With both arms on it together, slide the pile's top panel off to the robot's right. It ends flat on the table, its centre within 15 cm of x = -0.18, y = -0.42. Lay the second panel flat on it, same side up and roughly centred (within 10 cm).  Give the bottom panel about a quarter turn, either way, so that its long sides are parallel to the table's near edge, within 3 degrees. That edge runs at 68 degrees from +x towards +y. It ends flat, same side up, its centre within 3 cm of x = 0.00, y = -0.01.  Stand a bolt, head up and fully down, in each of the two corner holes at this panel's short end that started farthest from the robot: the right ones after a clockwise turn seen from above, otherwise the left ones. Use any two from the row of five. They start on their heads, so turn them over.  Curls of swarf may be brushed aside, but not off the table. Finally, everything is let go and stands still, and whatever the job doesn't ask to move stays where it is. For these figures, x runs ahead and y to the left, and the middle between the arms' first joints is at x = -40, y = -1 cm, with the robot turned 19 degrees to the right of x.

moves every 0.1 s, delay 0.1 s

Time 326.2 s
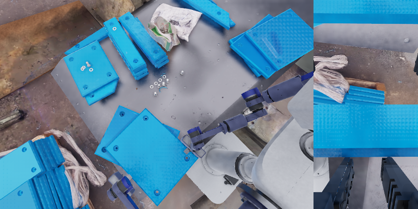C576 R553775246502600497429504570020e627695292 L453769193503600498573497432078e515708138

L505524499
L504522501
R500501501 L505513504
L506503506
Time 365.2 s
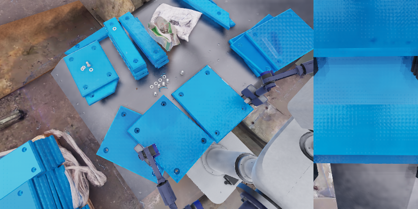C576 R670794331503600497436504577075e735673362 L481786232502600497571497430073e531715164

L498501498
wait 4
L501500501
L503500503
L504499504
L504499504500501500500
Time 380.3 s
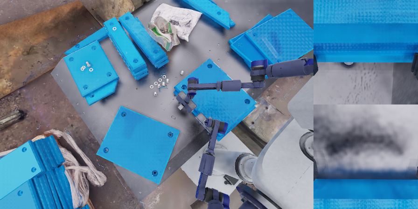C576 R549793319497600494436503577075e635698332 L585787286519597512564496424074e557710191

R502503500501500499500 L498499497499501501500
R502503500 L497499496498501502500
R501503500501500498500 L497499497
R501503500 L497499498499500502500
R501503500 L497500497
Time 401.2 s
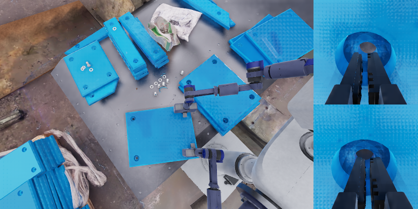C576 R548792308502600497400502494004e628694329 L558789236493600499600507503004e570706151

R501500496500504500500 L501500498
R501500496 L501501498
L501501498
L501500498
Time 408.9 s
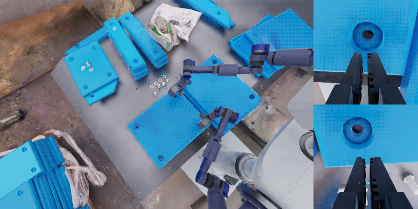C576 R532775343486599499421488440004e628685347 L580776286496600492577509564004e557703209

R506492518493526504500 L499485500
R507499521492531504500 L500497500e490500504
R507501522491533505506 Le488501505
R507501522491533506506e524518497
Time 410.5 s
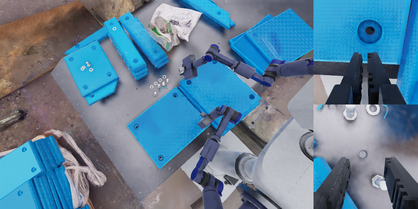C576 R543772380456589511495485599027e655706338 L580770286496600492577509564004e552704211

R507500519492530505505e490506476
R506500517493526505500e489504477
R505506513494522503500
R503509511495518502500
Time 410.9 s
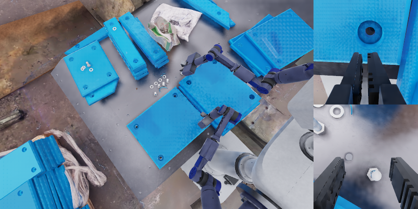C576 R545772389457588520539498592033e652708329 L580770286495600492577509564004e550704212

R502517506497511502500
R501525502499504501500 Le492499505
R501516500 Le492499504
R500503500
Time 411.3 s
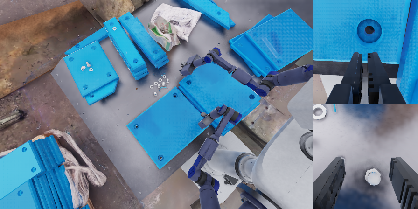C576 R546780391458588523552503585033e649708326 L580770286496600492577509564004e548704213

hold
hold
hold
hold
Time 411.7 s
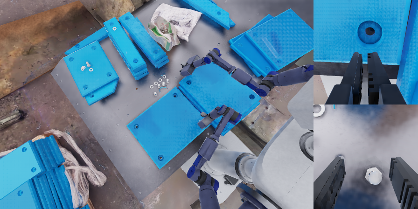C576 R546781391458588523552503585033e649708326 L580770286495600492577509564004e548704213

hold
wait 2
R504509501 L496499501501500497500
R508519503501501499500 L492499501502499494500
R509522502 L488499501503497492500
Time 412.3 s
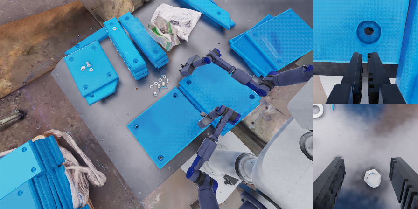C576 R547782391458588523552502585033e649708326 L579770287499600493577505564004e546704211

R507521501 L485498501504497490500
R504518501 L481497501505497488506
R502515500 L478497501505496486506
R501508499500501500466 L475497502506495484506
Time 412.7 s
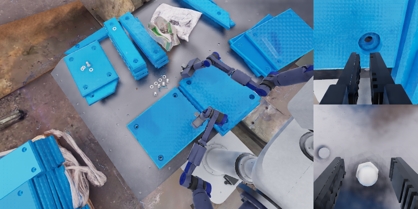C576 R549791391459588524553501585033e650708326 L572768288515599501573488567008e537708204

R500502500500501500466 L473496503507494483500
R500501500500500500480 L472496501507494482505
R500500500500500500486 L473496501507495482500
R500500500500500500486 L472495502506494483505
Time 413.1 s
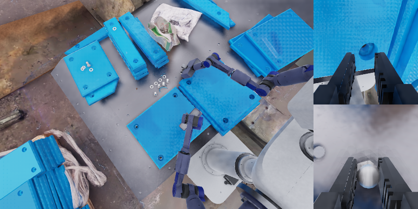C576 R550793392459588524554501584015e650708326 L561766289540590513562462569015e528712193

R500500499500500500486 L472495502506494483500
R500488500 L473495502507495482505
R500475501 L473495502507495482500
R498461495498501501490 L472495503507494482505
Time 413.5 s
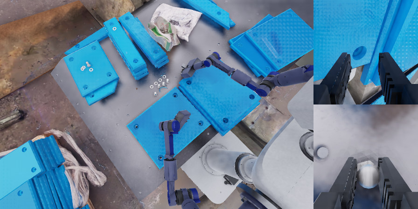C576 R549789392459588524554502584015e650709325 L549764290562574526543440568022e522713186

R495450490496502503490 L473494503507494482500
R490464473489504508490 L473494503507494482505
R488481458482507512490 L473494503507494482500
R487488451479508513490 L473494503506495482505
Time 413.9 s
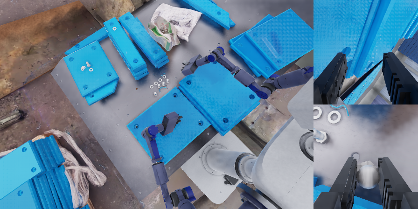C576 R547773384453587516557516581015e652710321 L538761291576551540518424562028e517713184

R485491449479508513490 L472494504507495482500
R486491449479509513490 L472493504507494483506
R486491449479509513490 L473492504507494483500
R485491449479508513490 L474493503507495484500
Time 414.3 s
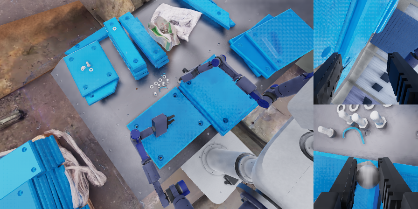C576 R541768362437578496560551562015e653712308 L526759292583525550492416554035e511711188

R485491449479508514490 L476493503506496485500
R486491449479509514490 L481496503504497487505
R486491449479508513490 L484496503503497489505
R485490450479508513490 L486496503503498492500
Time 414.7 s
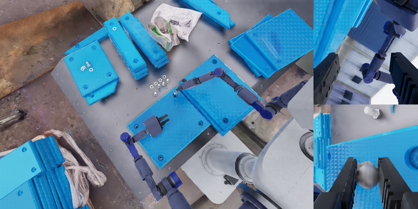C576 R534764340422559483552579533015e653711292 L516757293583503556472416546040e503706197

R485489450478509514490 L489497502503498494500
R487491449478509513490 L494497502501499497500
R486490451479508513490 L499498501
R488492458482507512490
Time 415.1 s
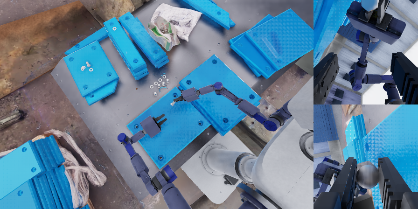C576 R528759319409535478537593499015e653707276 L513756293581495558464417543041e497702203

R490494464484506510490
R493495473488505507490
R495495480491504505490e504497491
R497498490496502502490e506501499
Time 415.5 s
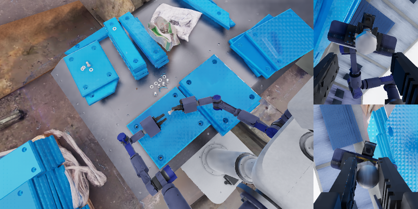C576 R524756305404518480523594476015e651702267 L513756293581495558465417543041e497702203

R499500498
hold
hold
hold
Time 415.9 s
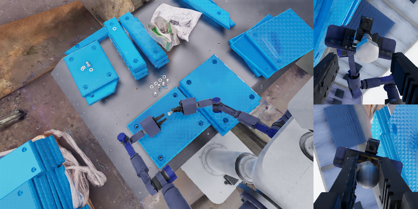C576 R523756303403517481521594474015e652702266 L513756293581495558465417543041e498702203

L506499504
L513498508
L516497509501500501495
L515497508501500501495
L509499504501500500461
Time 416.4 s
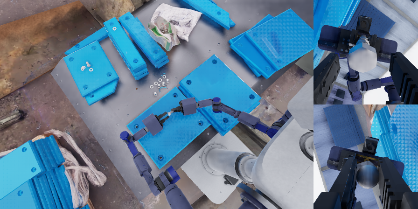C576 R523756303403517481521594474015e652702266 L517754297581495558465416542038e501704202

L503500500500500500463
L500500500500500500476
L500500500500500500478
L499500500500500500478
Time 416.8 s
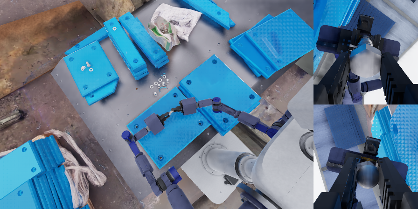C576 R523755303403517481521594474015e652702266 L519754297581495558465416542023e503705202

L500500500500500500478
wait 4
R500499500500500500522
R500500500500500500522
R500500500499500500514
hold
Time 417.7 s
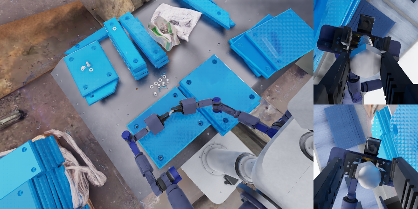C576 R523755304403517481521594474035e652703266 L519754297581495558465416542023e503705201

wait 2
R511500509501500500500 L489501491
R521501519 L478501482500500501490
R516504528509497497500 L470504481496503509490
R508506534517494494500 L466506484493506516490
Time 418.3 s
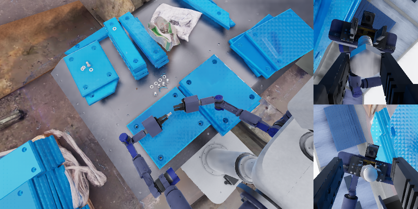C576 R528756308404518481522595477036e655705269 L514755292582498557468416544023e500705199

R498508540523493491500 L467508487492508521490
R492510542527492490500 L468509490491509524490
R489511546532490489500 L468510491491509526490
R488512550534489488500 L468510490491509526490
